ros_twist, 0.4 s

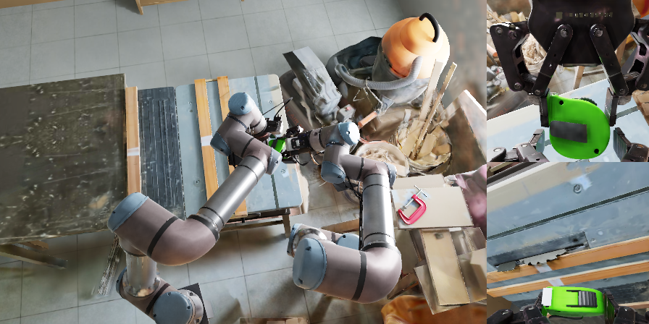R 434 -201 210, 35 60 -72, -86 50 0, 64. L 447 -179 204, -18 -33 -93, -87 50 -1, 78. Camera -69 95 1512, 35 -11 -93, -30 -95 0

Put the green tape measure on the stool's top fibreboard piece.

right_twist: {linear: {x: -0.038, y: -0.089, z: 0.049}, angular: {x: 0.01, y: -0.01, z: -0.10}}
right_gripper: {position: 0.024}
left_twist: {linear: {x: 0.064, y: 0.106, z: 0.079}, angular: {x: 0.04, y: -0.05, z: -0.16}}
left_gripper: {position: 0.078}
